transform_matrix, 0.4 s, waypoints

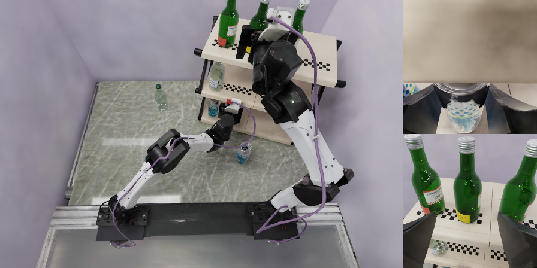R 372 -178 561, 98 -15 13, -15 -99 0, 85. L 469 -165 116, 95 -31 0, -31 -95 -1, 52. Camera -173 13 949, 51 -3 -86, -2 -100 2
right matrix: -0.128 -0.150 0.980 0.372 0.022 -0.989 -0.149 -0.178 0.992 0.003 0.130 0.561; gripper: 0.085
left matrix: 0.001 -0.313 0.950 0.469 -0.009 -0.950 -0.313 -0.165 1.000 -0.008 -0.004 0.116; gripper: 0.052

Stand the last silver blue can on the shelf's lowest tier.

right matrix: -0.123 -0.132 0.984 0.361 -0.007 -0.991 -0.134 -0.189 0.992 -0.023 0.121 0.568
left matrix: 0.003 -0.313 0.950 0.469 -0.020 -0.949 -0.313 -0.164 1.000 -0.018 -0.009 0.115; gripper: 0.077
